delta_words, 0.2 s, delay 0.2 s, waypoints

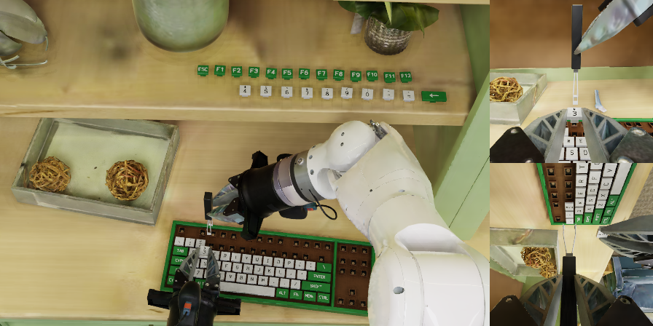R -38 1028 557, -72 68 10, -13 0 -99, 15. L -51 1102 502, 12 16 98, 99 -1 -12, 15. Camera 1196, 1 85 53, 100 -2 0

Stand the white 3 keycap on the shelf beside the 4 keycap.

R left 3 down 8 near 1 tipaway 0 close 15 L left 6 up 50 near 4 tipnear 1 close 15
